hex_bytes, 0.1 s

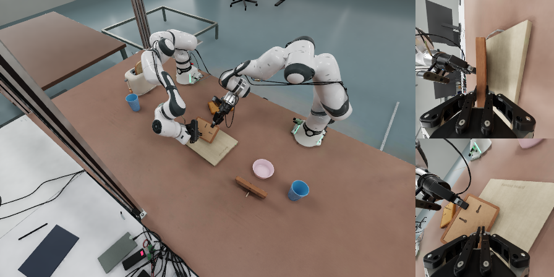R -57 995 788, 58 71 40, -1 50 -86, 8. L 28 979 840, -56 49 -67, 29 87 40, 23. Camera 1056, -1 80 60, 100 1 0

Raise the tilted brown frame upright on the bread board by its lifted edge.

7DD7EC786800800800739800800800800800800FED
